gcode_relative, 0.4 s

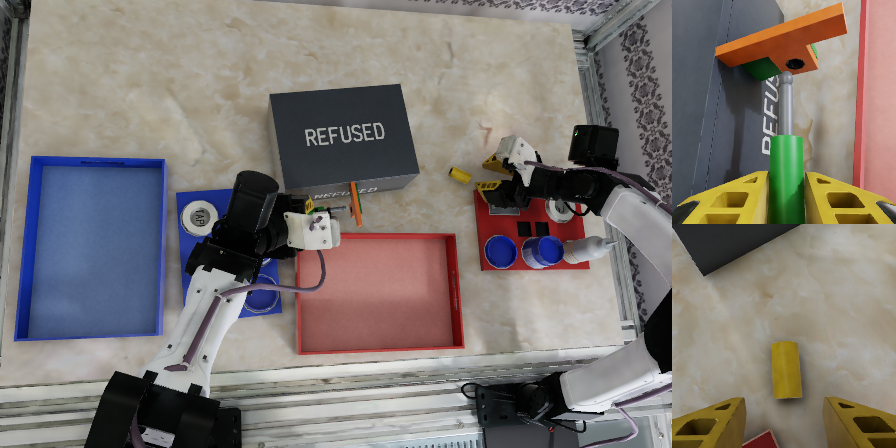R 414 -249 56, 34 63 -70, 88 -47 0, 38. L 337 92 80, 38 -67 -64, -90 -12 -41, 16. Camera 153 202 860, 20 -19 -96, -5 -98 19

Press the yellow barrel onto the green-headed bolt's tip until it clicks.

T1 G91 G1 X3.9 Y8.5 Z-18.3 A-0.1 B0.7 C1.1 S38.7
T2 G91 G1 X0.0 Y-6.1 Z-7.2 A0.0 B0.1 C-0.5 S0.0
